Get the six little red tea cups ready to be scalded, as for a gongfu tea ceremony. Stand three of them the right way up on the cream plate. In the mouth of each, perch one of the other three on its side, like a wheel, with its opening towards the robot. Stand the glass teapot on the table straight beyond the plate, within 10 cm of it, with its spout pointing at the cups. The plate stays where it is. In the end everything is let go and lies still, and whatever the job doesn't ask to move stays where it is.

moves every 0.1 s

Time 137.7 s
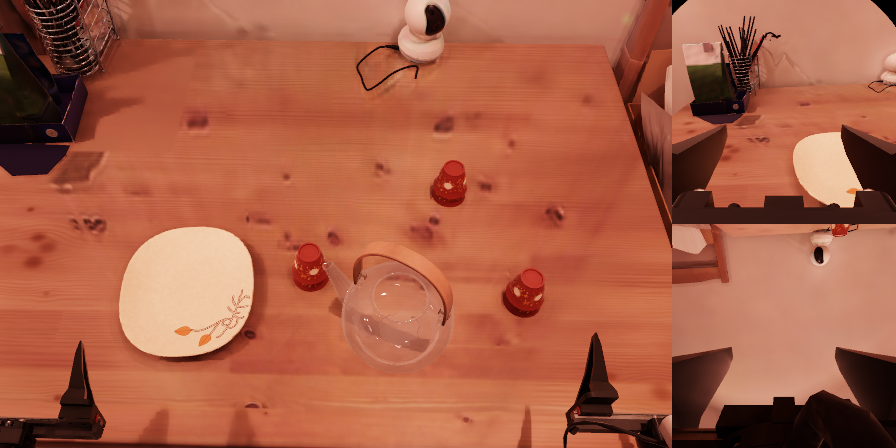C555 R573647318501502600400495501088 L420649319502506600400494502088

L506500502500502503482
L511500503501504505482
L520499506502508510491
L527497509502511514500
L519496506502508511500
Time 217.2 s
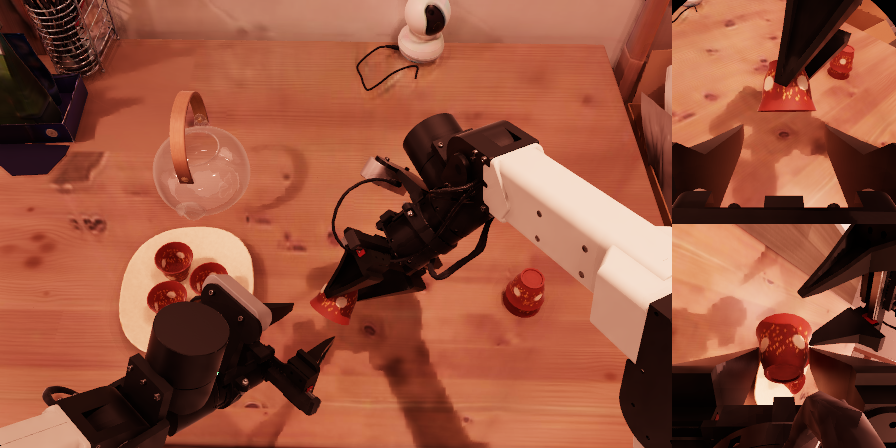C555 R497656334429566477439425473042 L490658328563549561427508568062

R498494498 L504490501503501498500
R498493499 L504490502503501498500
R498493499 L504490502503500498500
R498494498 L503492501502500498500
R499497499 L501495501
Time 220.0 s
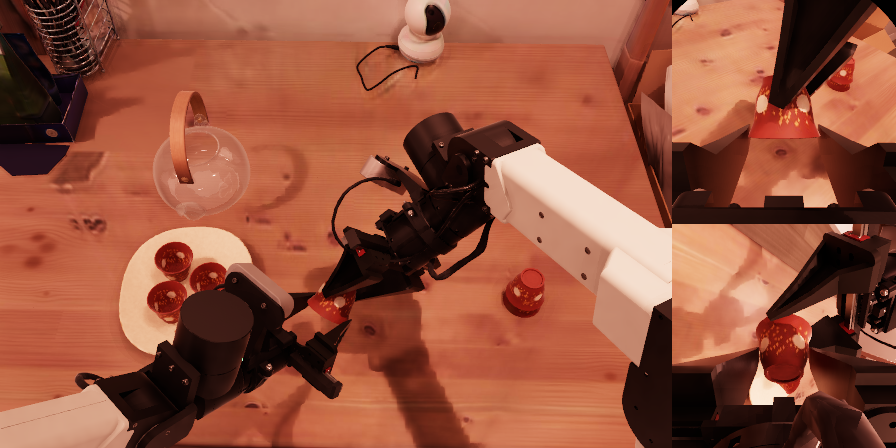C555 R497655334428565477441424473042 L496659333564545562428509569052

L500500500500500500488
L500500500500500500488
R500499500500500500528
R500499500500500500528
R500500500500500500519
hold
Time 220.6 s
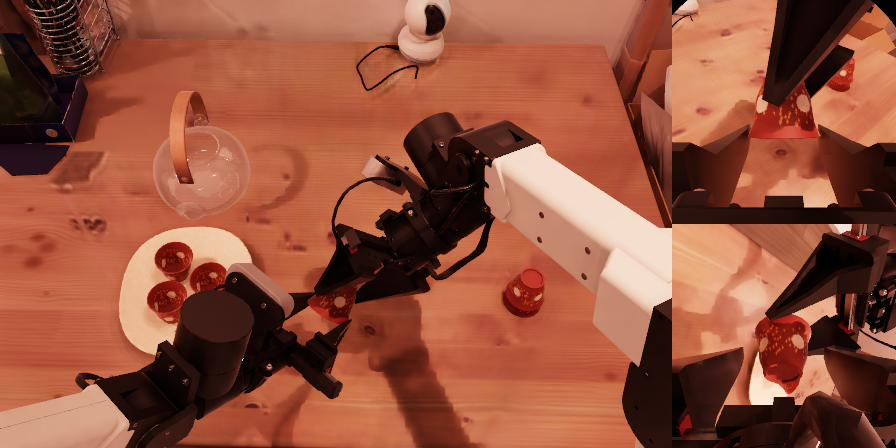C555 R497655334427565477441424473069 L496659333564545562428509569052

hold
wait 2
R502498501 L499501500
R504497501
R511495503500501499500 L495504499499499501490
R518492505501501498500 L491506498499498501490
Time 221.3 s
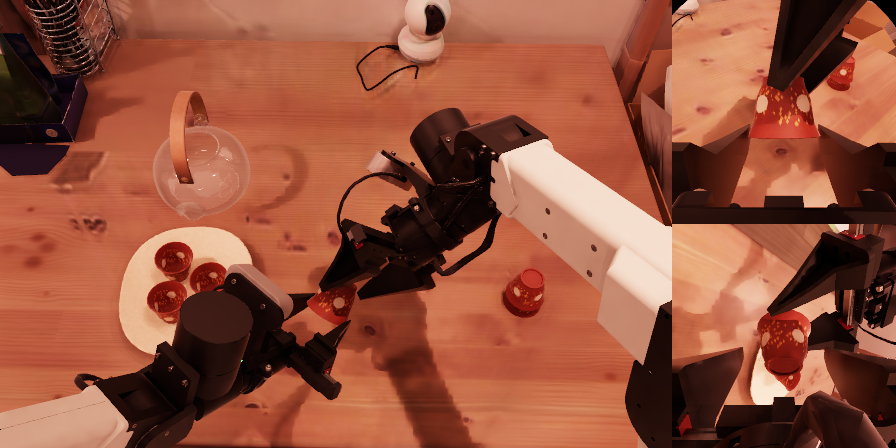C555 R498654334427565478441424473069 L496659332564545562428509569052

R525498507504503494500 L481508505496494503490
R530507507507504490500 L474508512493491504490
R532514508509506488500 L468508516491488505490
R533516511510507488500 L468508517490488505490
R533516512510507487500 L467508518490488506490
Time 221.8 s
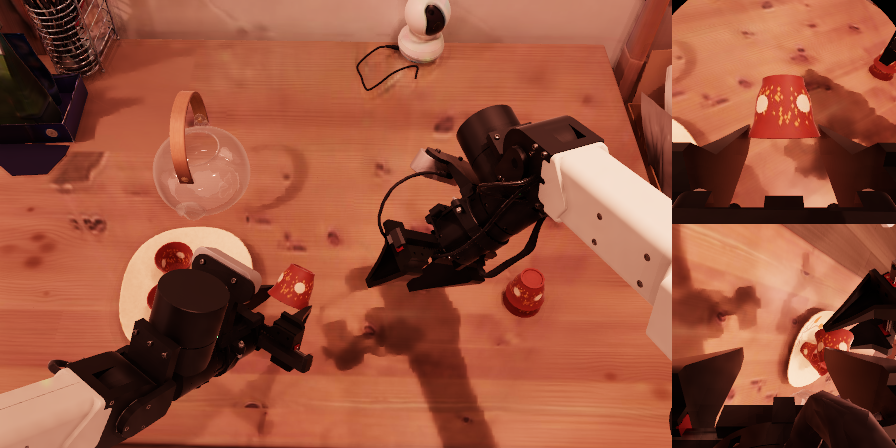C555 R512655337435575490429435472069 L484662338552555565418511557052

R533516512509507487500 L467508517489488506490
R533516512509507487500 L467509517489488506490
R534515512510508487500 L467509516489488506490
R534514512510508487500 L466509516489488506490
R534514513510507487500 L466508516490488505490
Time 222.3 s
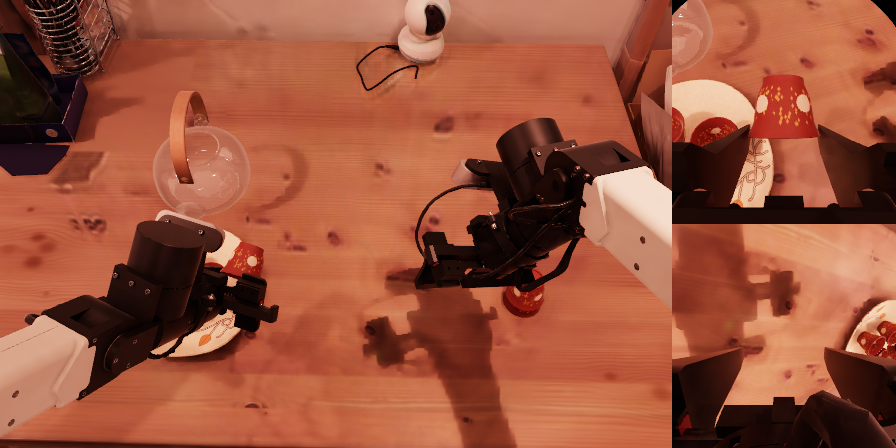C555 R527662341451587507415454473069 L469665347534570563408510538052

R534515513510507487500 L466509516490487506490
R535514512510507487500 L467508516489487506490
R535513513510508487500 L466508516489488506490
R535513513511508487500 L465508515489488506490
R533513513510507488500 L467508514490488506490
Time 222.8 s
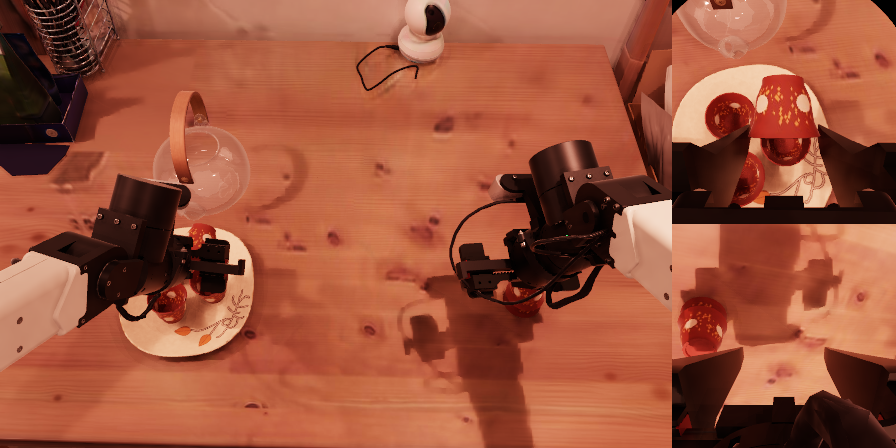C555 R544670346472592526405477480069 L452669357513582555401505516052

R530511512509506489500 L470507512490489505490
R523507510507505491500 L478506508492492504490
R519505508507504492500 L484507504495494503490
R518505508506504493500 L489508502496496502490
R517505507505503494500 L490507503496496502490
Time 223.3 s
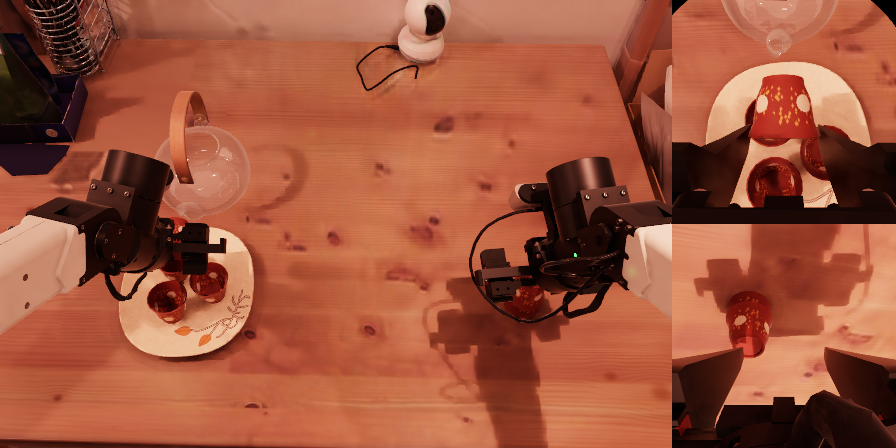C555 R554673349485592536402489485069 L444672361503587548400501505052

R515504506504503494500 L491505503497497501490
R512503505504503495500 L492505502498497501490
R509502504503502496500 L494504500
R508501504503502497500 L497504500
R509502504503502497500 L497505500
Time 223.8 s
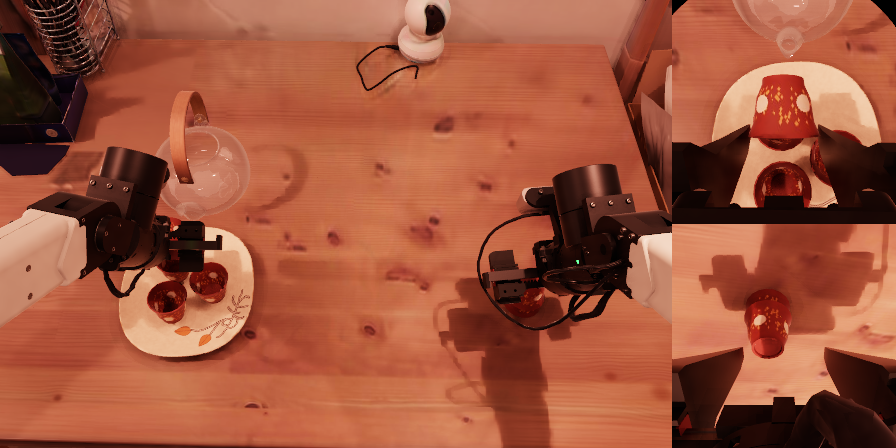C555 R558675350490591539401494488069 L443673362502588547400501502052

R510502504503502496500 L497506500
R510502504503502496500 L497506500
R507501503502501497500 L497505499
R504500502 L497504499
R503500502 L497503499
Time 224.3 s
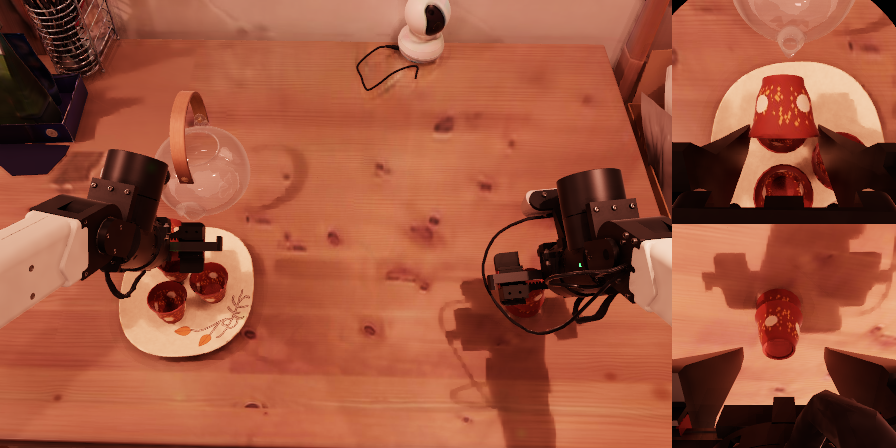C555 R560676350493591541401497488069 L442674362502588547400501502052

R503500502 L498503498
R503500502 L498503498
R503500502 L498502499
R502500501 L498501499
hold
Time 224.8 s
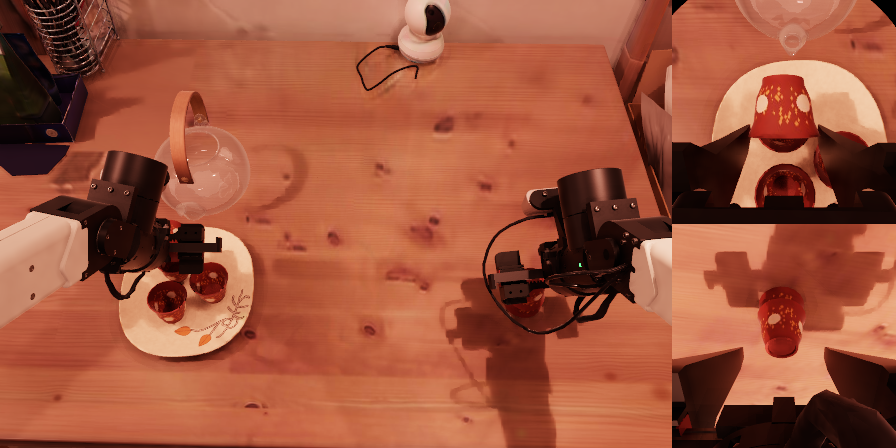C555 R560675351494591542401499488069 L442675362501588547400500502052

hold
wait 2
R500507501 L500504499
R500512502 L500506500501501501490
R500512502 L500505501
R500509502 L501503502
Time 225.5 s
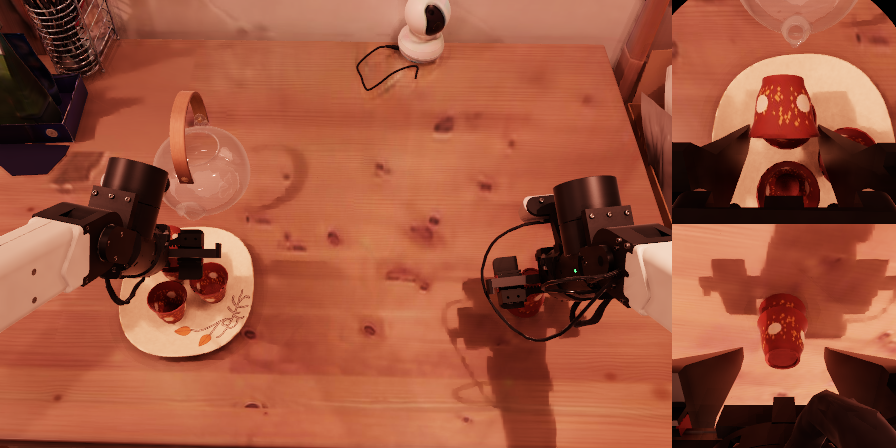C555 R560679351494591542401499488069 L441677361500588547400499502052

R499508503 L501502502
R500508503 L501502502
R500508502 L501502501
R500508502 L501503501
R499508502 L501503501
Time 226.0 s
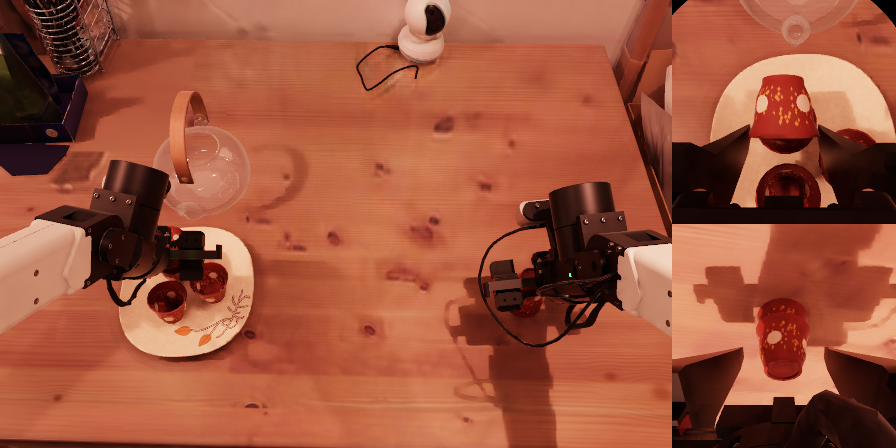C555 R560682352494591542401499488069 L441678362500588547400499502052

R499506502 L501502501
R500503501
hold
hold
hold
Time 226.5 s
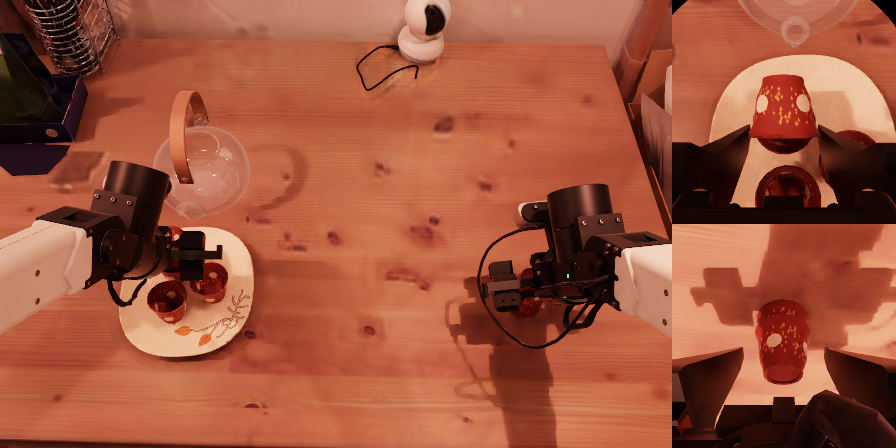C555 R560683352494591542401499488069 L441678362501588548400499502052

hold
hold
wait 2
R499500500500500500460 L500500499500501500514
R499500500500500500460 L500500499500501500511
R500500500500500500475 L501497500500500499507
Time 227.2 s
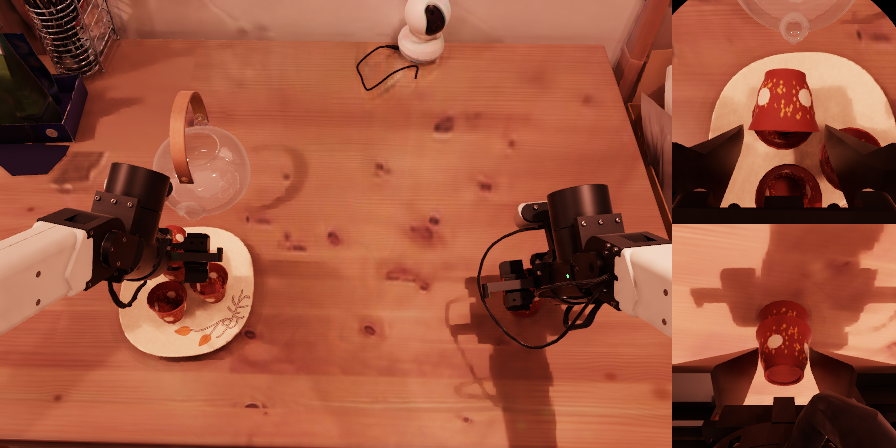C555 R560684352494591542401499488043 L441679361501588547400499503062

R500500500500501500488 L501493501
R499495500500500500488 L501482500
R500490500500500500488 L501473499
R496482498499500501490 L506472495502503498500
R491476497498499503490 L511478490503505497500
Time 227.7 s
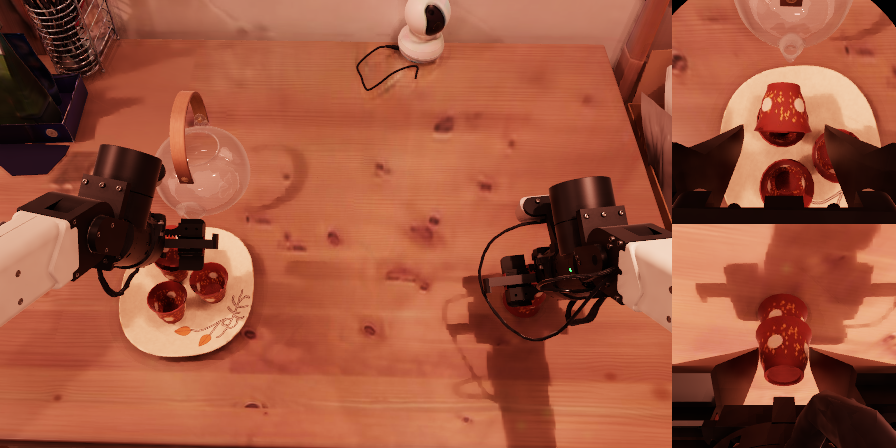C555 R560680352494591541401499488043 L442669361502587550400500505062

R480478493495497507490 L520485484505509496500
R471484489493495510490 L526490480506512495500
R465487486491494512490 L529490481508513493500
R465487487490494512490 L529489483509513493500
R465488487490494512490 L529489483510513493500
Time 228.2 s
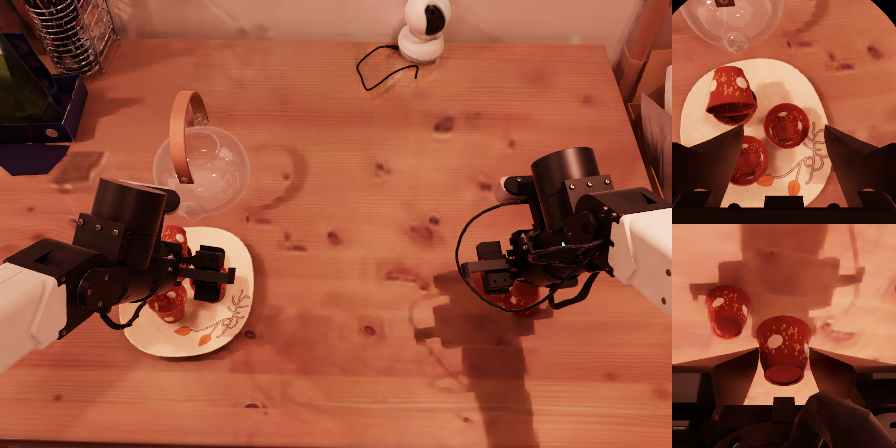C555 R548672349479592532403484482043 L452665352517581556402506521062

R464489486490494512490 L530488482510513493500
R464489486490494512490 L530488482510513493500
R464488486490494512490 L530488482509513493500
R465488485489494512490 L529488482509513493500
R464487485489494513490 L529487481510513493500
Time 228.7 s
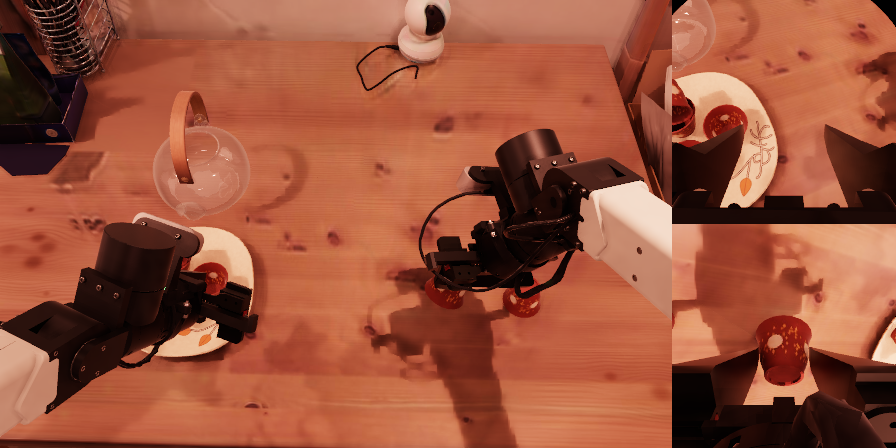C555 R531667345460590516410464477043 L465661342536571561409511541062

R465487486489494513490 L529486481510513492500
R464487486490494513490 L530486481510514492500
R464487485490494512490 L530486481510514493500
R464486485490493512490 L530486481510513493500
R466486486490493513490 L529486481509513493500
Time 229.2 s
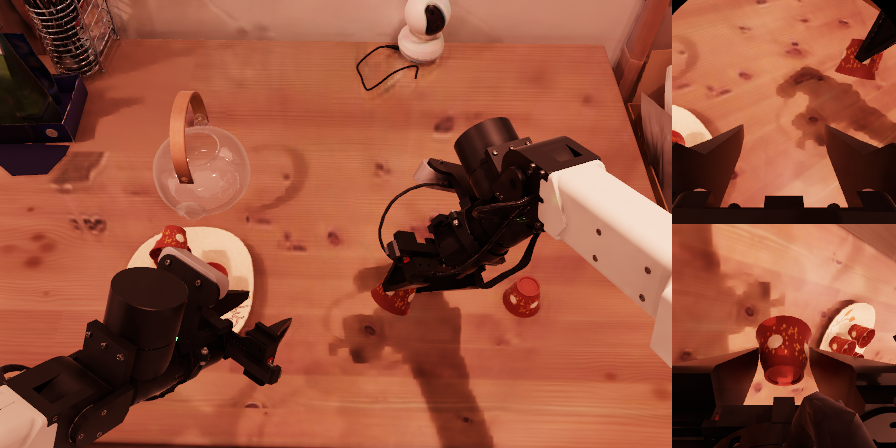C555 R513661339441581497422442475043 L479656331557556560422513562062

R469487487490494512490 L526487483508512493500
R478490490492496508490 L519490488507509495500
R481491491494497507490 L514494495505506496500
R483492492494497506490 L513496499504504497500
R483492492495497506490 L512497499503503497500
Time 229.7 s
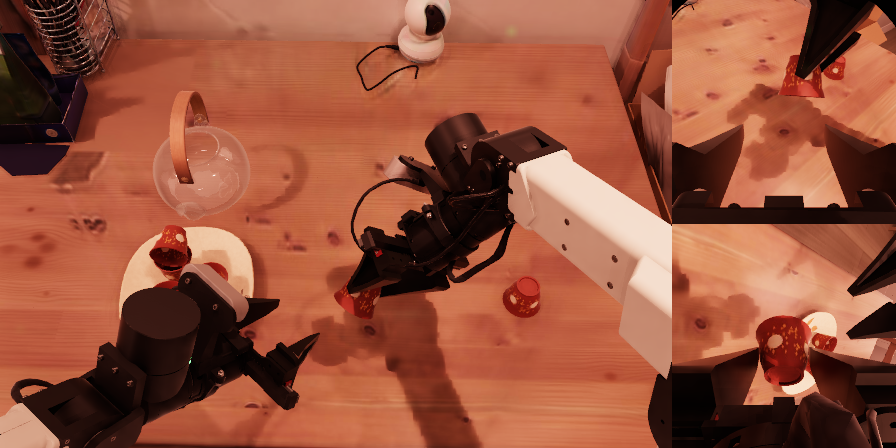C555 R504658337433573487430432476043 L486655327565549557430512570062

R486493492495497506490 L510497499502503498500
R489493494496498505490 L508497500502502498500
R493495495497499504490 L506497500
R493495495497499503490 L505496502
R492495496497498503490 L505498504
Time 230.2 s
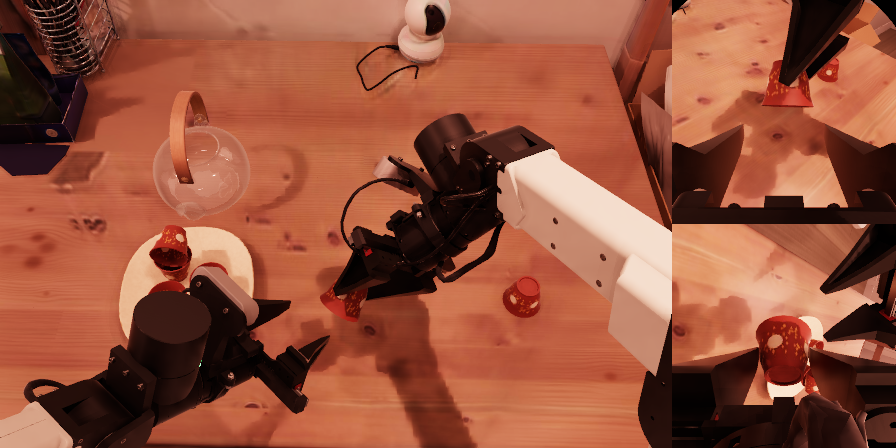C555 R500656335430569483435428477043 L489656327567548556431512572062

R490495495497498504490 L506499504
R491495494496498504490 L506497505
R493496496497498503490 L504495504
R496497497498499502490 L503494502
R498497497 L502494502
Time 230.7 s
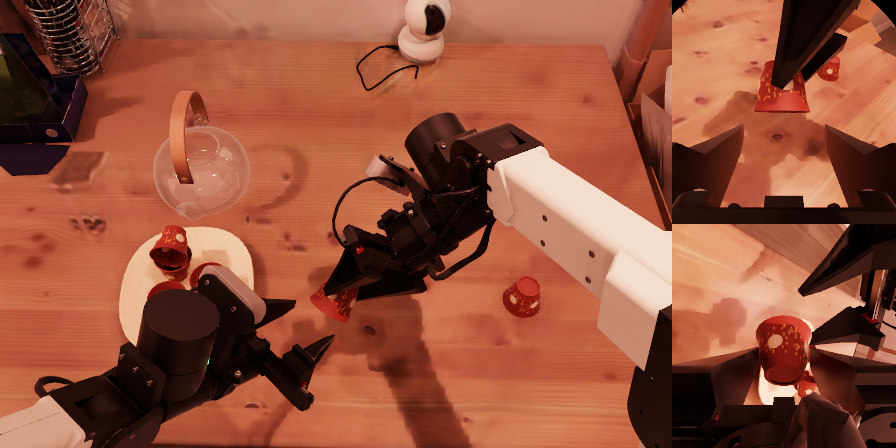C555 R497655334428567480437426478043 L491657328567548556432512572062

R498497497 L502494502
R498497497 L502494502
R498497497 L501494502
R499498498 L501496501
R500498498 L501497500
L500498500
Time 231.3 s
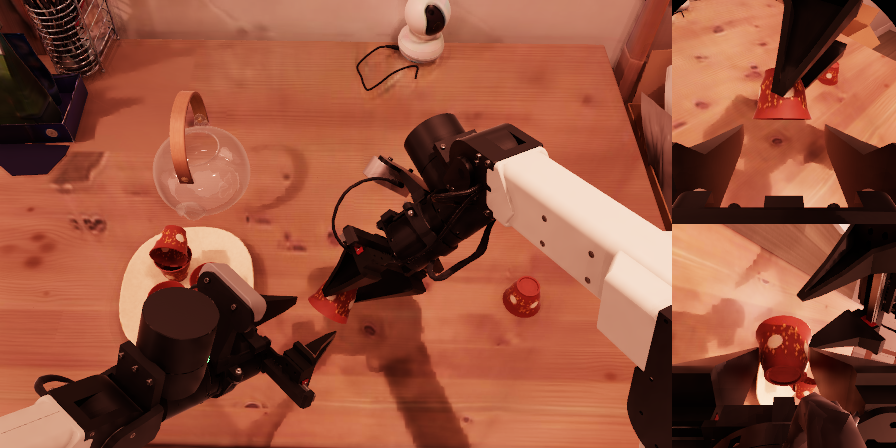C555 R497655334428566479438425479043 L491656329568547557432512572062

hold
hold
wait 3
L504503503500501500509
L507505506500501500509
L508506507501501500505
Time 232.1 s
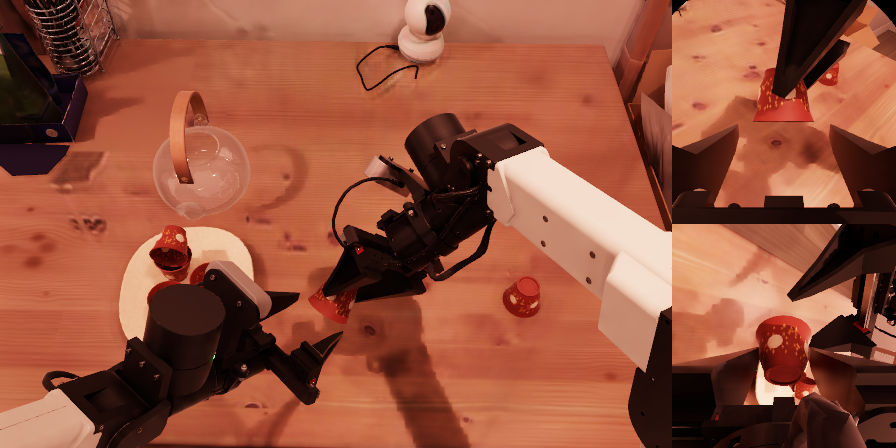C555 R497655334428566479438425479043 L493657330568547556432512572070

L505502505
L505501504
L506501504
L506503504
L506503504
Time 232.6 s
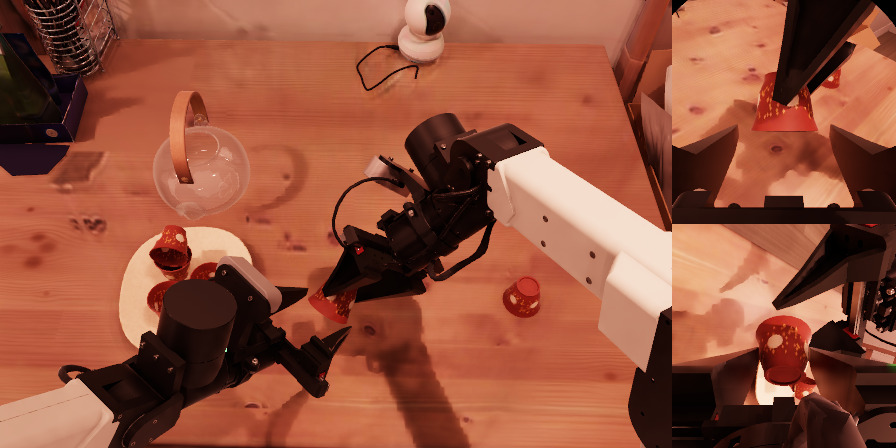C555 R497655334428566479438425479043 L495658332569546556432512573071

L506503504
L504502503
L502500501
hold
hold
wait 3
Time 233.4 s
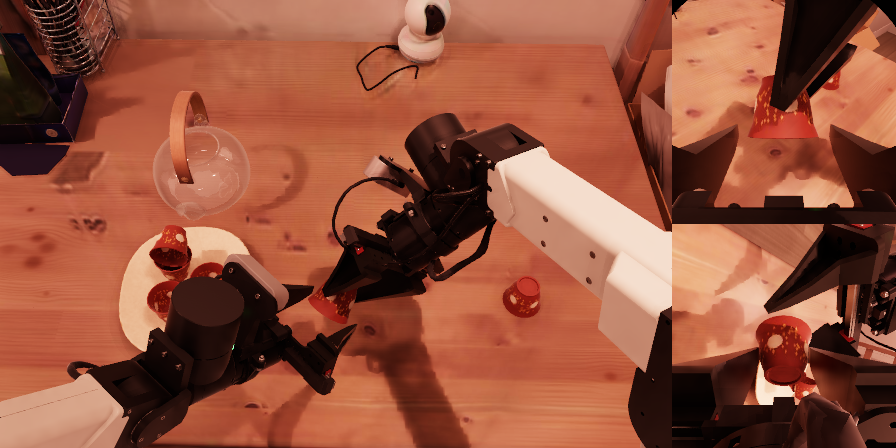C555 R497655334428566479438425479043 L496658333569546556433512573071

hold
L500501501500500500468
L500501501500500500468
L500501501500500500481
L500500501500500500488
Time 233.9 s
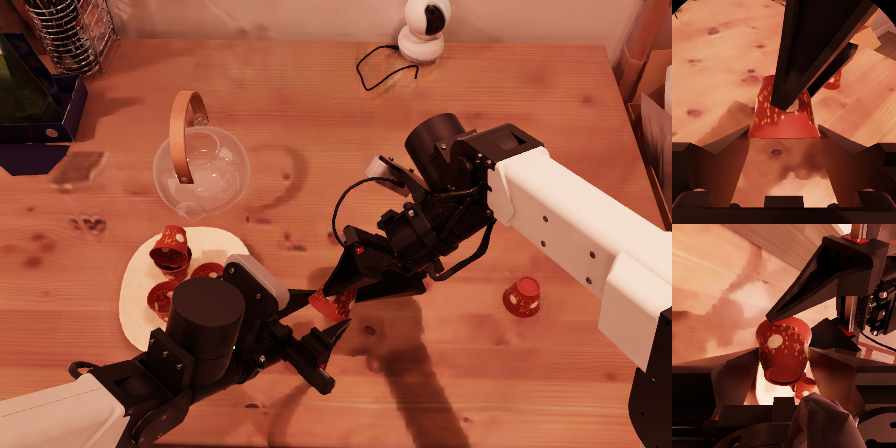C555 R497655334428566479438425479043 L496659333569546556433511573052

L500500501500500500488
L500500500500500500488
R499500500500500500528
R499500500500500500528
R500501501500500500518
hold
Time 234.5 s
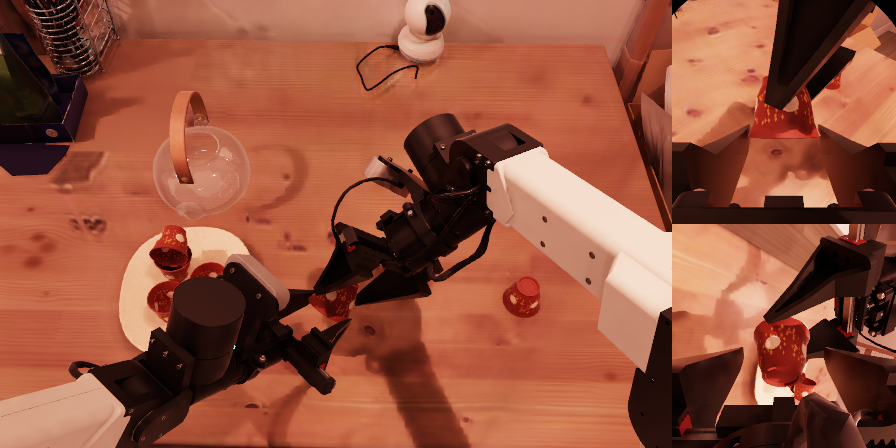C555 R497655333427565479438424479069 L496659333569546556433511573052

hold
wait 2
R502499501 L500501500
R504498502 L499501500
R511495503501500499500 L496503499500499501490
R518493504501501498500 L492506498499498501490
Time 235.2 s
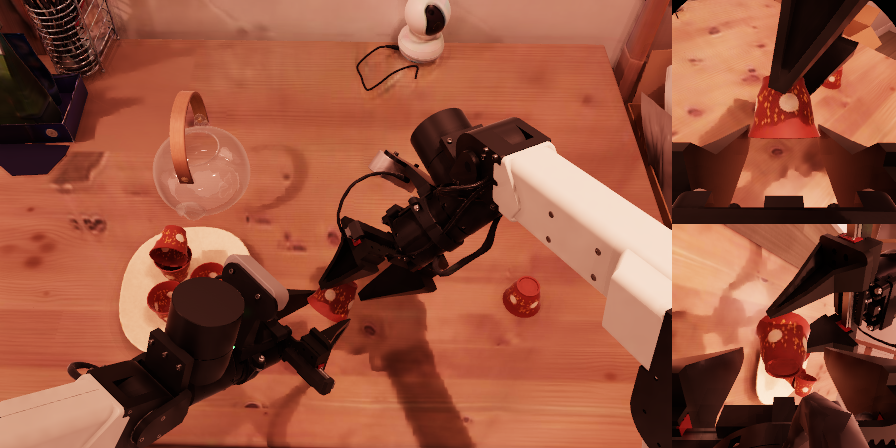C555 R499653335427565479438424479069 L495659333568546557432511573052

R525500506504503494500 L485509502496494503490
R530508508507504490500 L479509507493490504490
R532514509509505488500 L475509511491487505490
R534517510510505488500 L475508512490487506490
R534517511511506488500 L475509512489487506490
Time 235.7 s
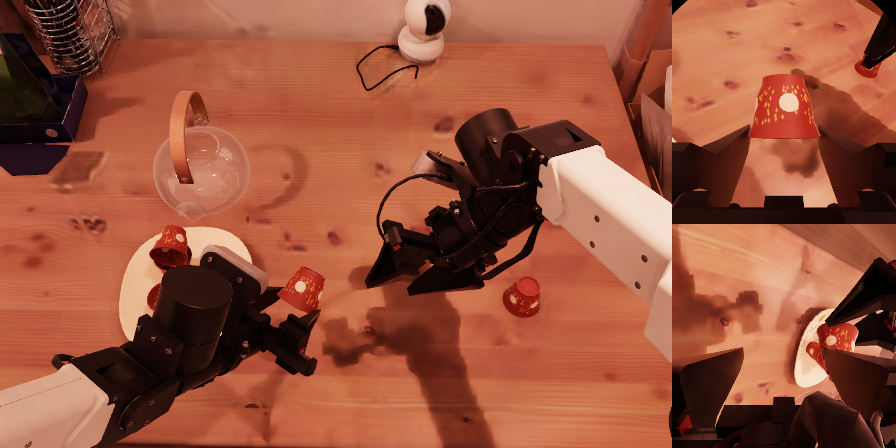C555 R513658337437577492426437478069 L486662337555557561421513560052

R533517512511506487500 L474510512489486506490
R533516512511506487500 L474510511489486506490
R534516512511506487500 L474510511489486507490
R534516512511506487500 L474509511490486506490
R534516513511506487500 L474510511490486506490
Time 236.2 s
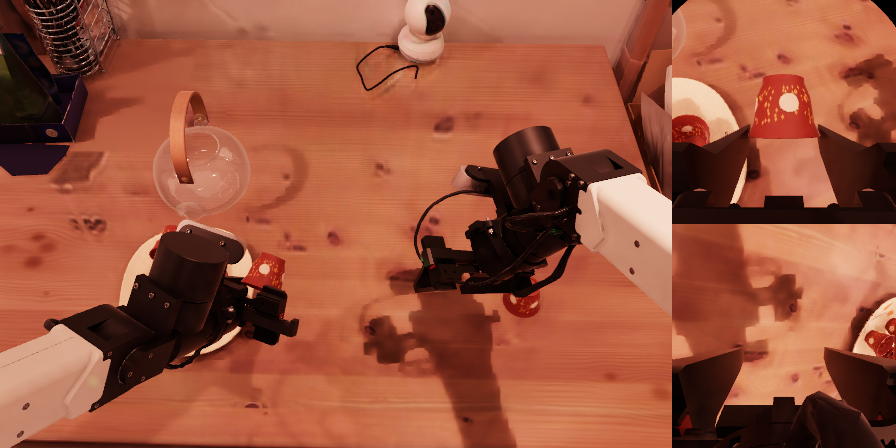C555 R529666342453588509413456478069 L474665344535571561409512540052

R534515513511506487500 L474509511489485506490
R535515513511506487500 L473509511489485507490
R534515513511506487500 L473509510490486507490
R535514513511506487500 L473510510490486507490
R534513513511506487500 L473508510490486506490
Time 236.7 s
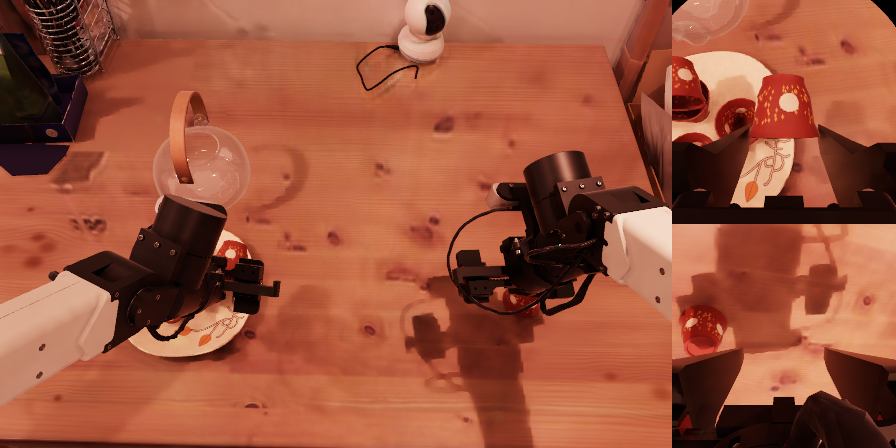C555 R543673345471592524405475482069 L464668349517581556402507520052

R532512512510505488500 L475508508490487506490
R523508510508504492500 L482506504493490504490
R519505508507503493500 L488507501495493503490
R517504507506503493500 L490508501496495503490
R516504507505503493500 L491508502496495503490
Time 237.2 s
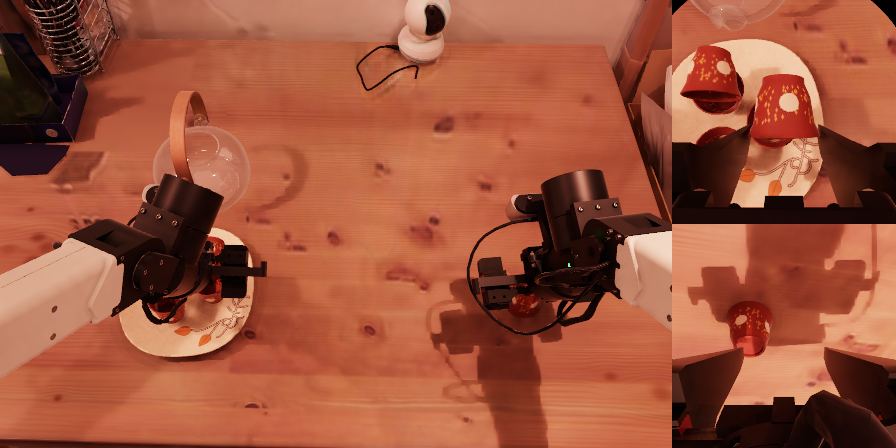C555 R554678348485592535402489486069 L457671353504587548400501506052

R514504506505503494500 L492506502497496502490
R512503505504502496500 L493505501498496501490
R509501504503501497500 L495504500498497501490
R508500504503501497500 L497505499
R509502503503502496500 L497506499
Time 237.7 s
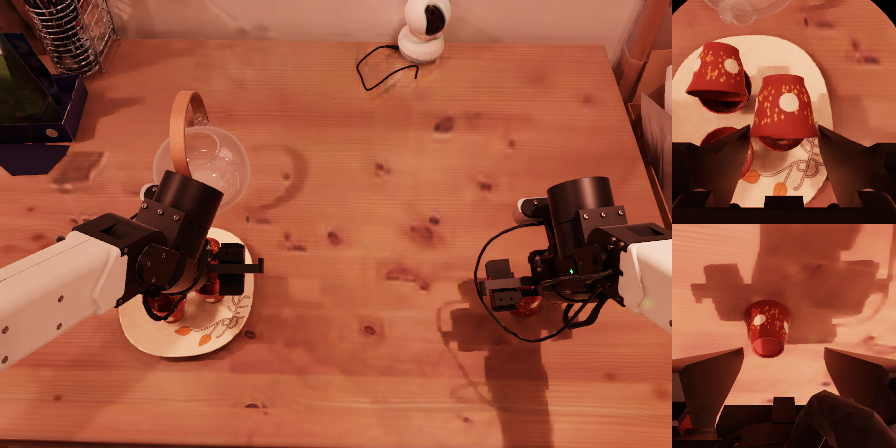C555 R558680350490592539401494488069 L455673353502588547400501503052

R510502503503502496500 L497507499
R510501504503502496500 L497508499
R507499504503501497500 L497506499
R505499502502501498500 L497504499
R503499501 L497503498
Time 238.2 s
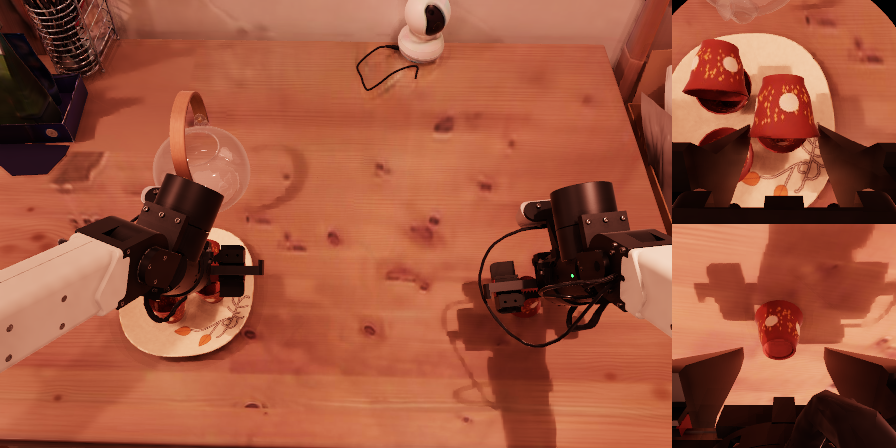C555 R560681350493591541401498488069 L455674354502588547400501503052

R503498501 L498503498
R503498502 L498502498
R503499501 L498502498
R502499501 L498502498
L499502499
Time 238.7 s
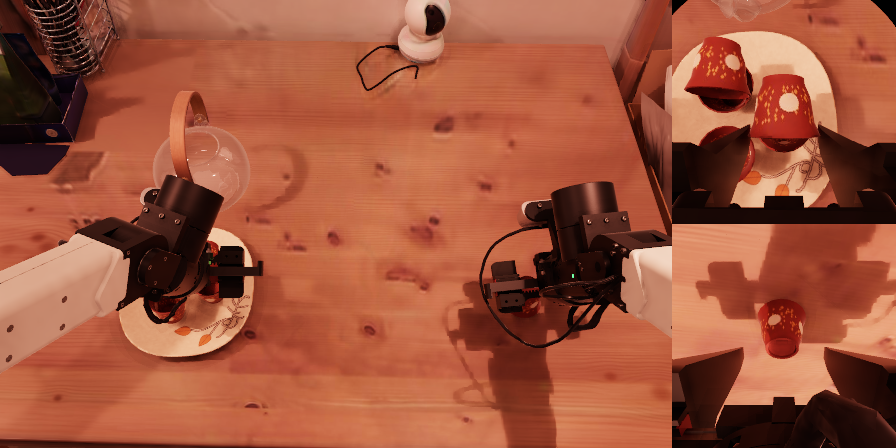C555 R560681350494591542401499489069 L455675353501589546400500502052

hold
hold
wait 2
R500507501 L500503500502501501490
R500512502 L500506500504501501490
R500513501 L500505501504501500490
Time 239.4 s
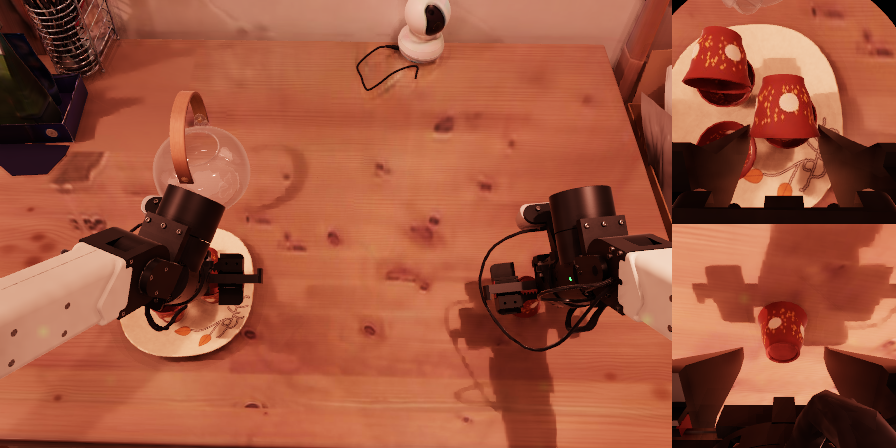C555 R560683351494591542401499489069 L454677352500588547400499502052

R500511501 L501502503503501500490
R500509502 L501500503
R500509502 L501501502
R500509502 L501502501
R499510502 L501502501
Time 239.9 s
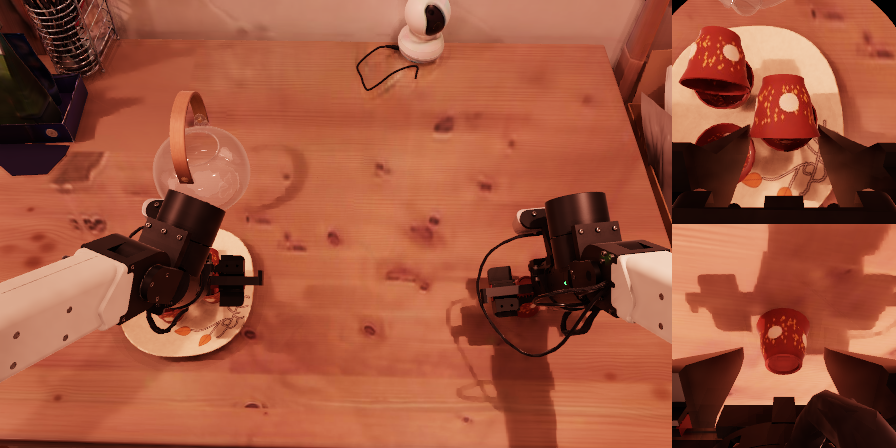C555 R560686352494590542401499489069 L454678353500587549400499502052

R499510501 L501502501
R499507501
R500504500
R500503499
R500503499
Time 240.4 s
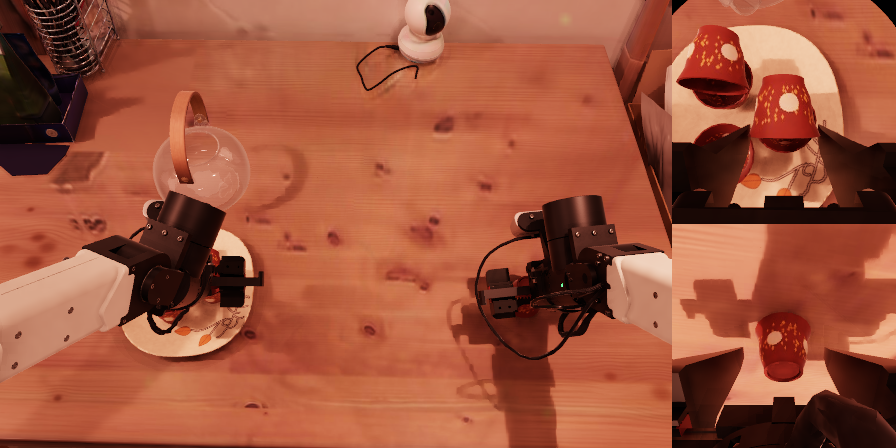C555 R560688353494590542401499489069 L454678353500587549400499502052

R500503499
R500502499
hold
hold
hold
R499501499500500500461 L500500500500501500514
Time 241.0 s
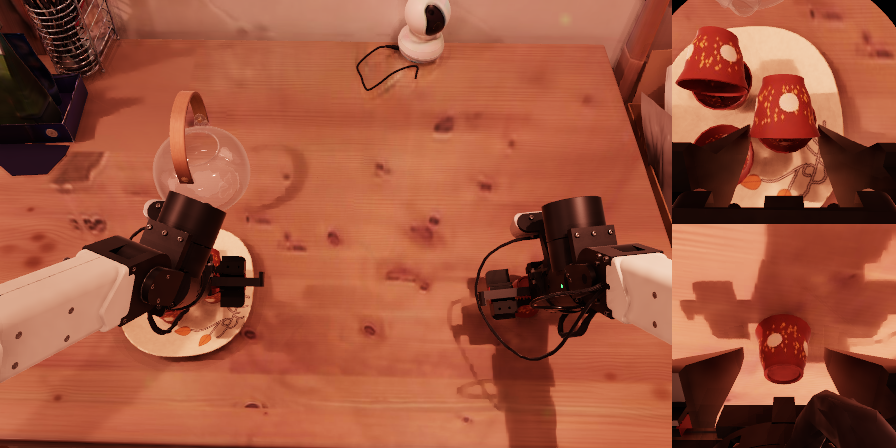C555 R560689352494591542401499489062 L454678353500587549400499503053

R499501500500500500461 L500500500500501500511
R500500500500500500475 L500497500500500499507
R500499501500500500488 L500494499
R497494500500500501488 L500484498
R495489499499499501488 L500475498
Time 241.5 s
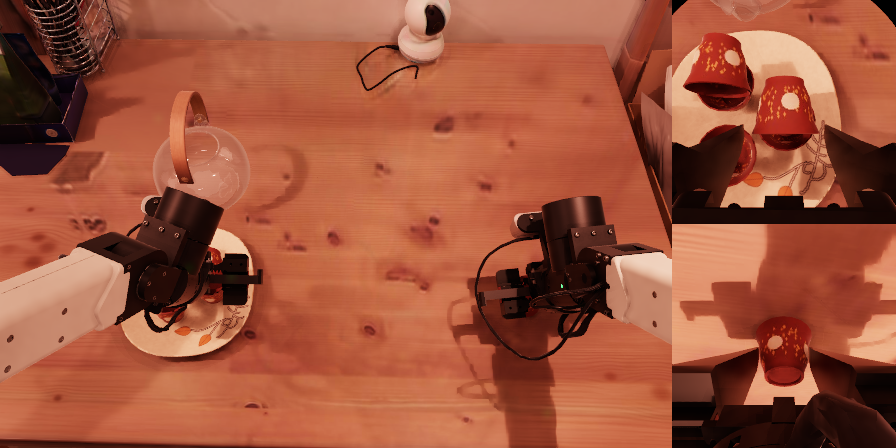C555 R560688352494591541401499489043 L454674353501587550400499503062

R487479496497498504490 L504475496501502498500
R478472493495496508490 L507482492502504498500
R477475491494496508490 L508488491502505498500
R474480488493496509490 L512492489503508497500
R470481487491495510490 L516493487505511495500
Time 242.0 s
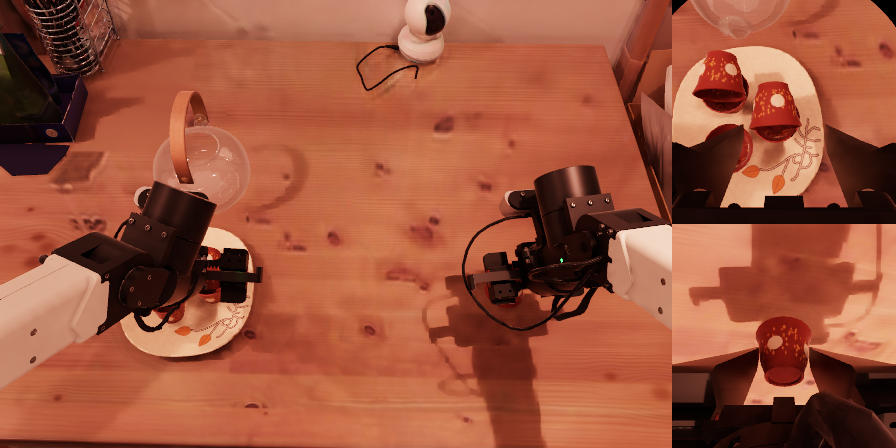C555 R552678350485592535402490484043 L456667350505584554400501508062

R472482489492495510490 L517493489505510495500
R471488488492495511490 L519491488507511494500
R467494486490495511490 L522490485508513494500
R463493486490494513490 L525488483509515493500
R463491486490493513490 L525488484510516493500
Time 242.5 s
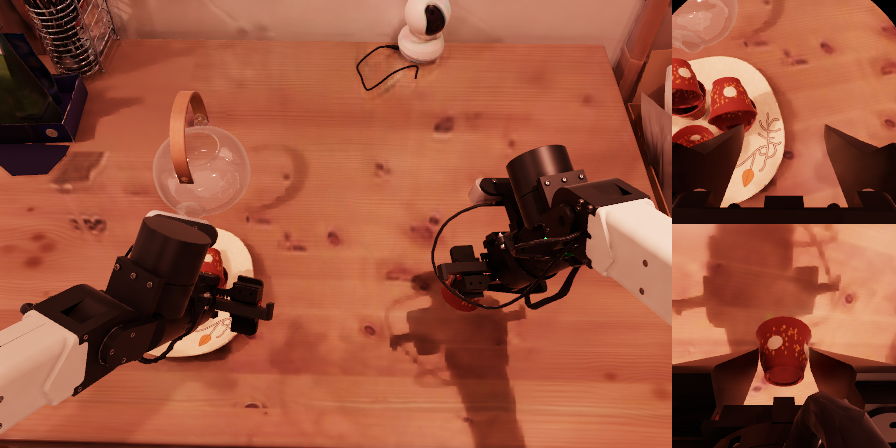C555 R536672346464591520408469477043 L466663342525575561405508529062

R464489486490493513490 L525488484510516492500
R463487485489494513490 L526487484510515492500
R464486485489494513490 L526486483510515492500
R465485486490494512490 L526486483510515493500
R466484486490494512490 L525486482510516493500
